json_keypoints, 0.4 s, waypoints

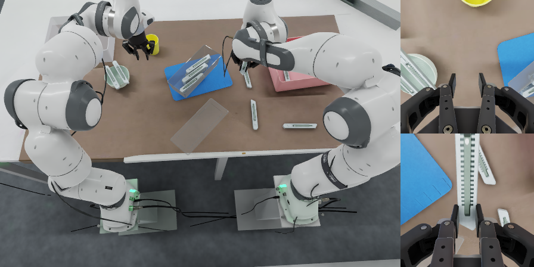R 499 -181 136, -1 1 -100, -35 -94 -1, 23. L 585 273 134, -2 3 -100, -4 -100 -3, 41. Camera -156 20 1026, 37 0 -93, -4 -100 -2
{"right": {"points": [500.8, -182.4, 256.3, 507.0, -161.1, 136.4, 492.0, -200.9, 136.1]}, "left": {"points": [587.6, 268.9, 253.6, 583.6, 242.4, 132.7, 585.9, 303.3, 134.7]}}

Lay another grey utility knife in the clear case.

{"right": {"points": [493.2, -6.5, 253.0, 499.5, 1.0, 132.9, 486.1, -15.1, 133.0]}, "left": {"points": [539.3, 425.3, 256.7, 553.2, 398.4, 136.6, 525.0, 452.9, 136.8]}}
